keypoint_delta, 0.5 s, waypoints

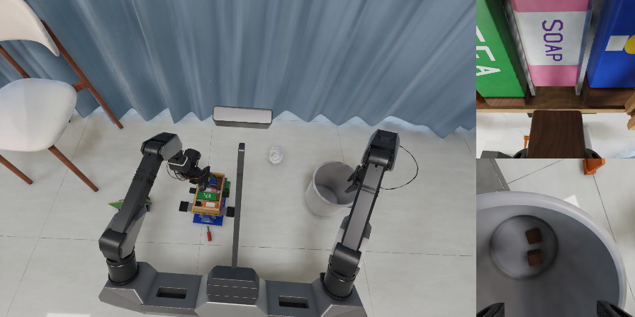R 504 998 430, -27 96 -8, -44 -19 -88, 65. L -78 1087 470, 77 63 -8, 11 0 99, 36. Camera 1284, 2 87 49, 100 -2 0

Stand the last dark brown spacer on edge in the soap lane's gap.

R500500500502501504498499496 L501522498495500464503500536
